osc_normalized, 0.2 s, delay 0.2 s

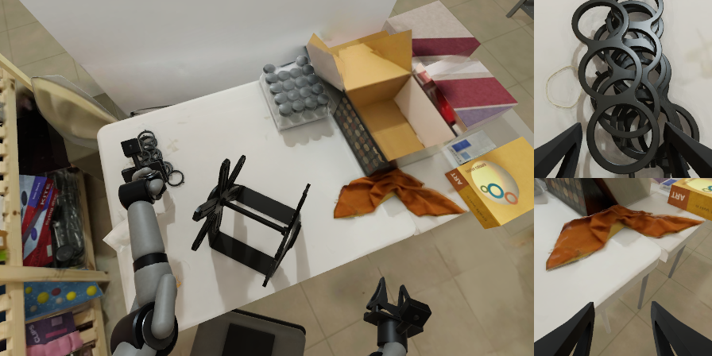R 470 -302 126, 90 -12 -42, -14 -99 0, 45. L 638 416 43, 48 41 -78, 58 -81 -8, 64. Base. Camera 426 -4 804, 33 7 -94, 23 -97 1

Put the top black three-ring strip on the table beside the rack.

[0.000, 0.000, 0.000, 0.000, 0.000, 0.000, 0.00, 0.000, 0.000, 0.000, 0.000, 0.000, 0.000, -0.27, 0.000, 0.000, 0.000]
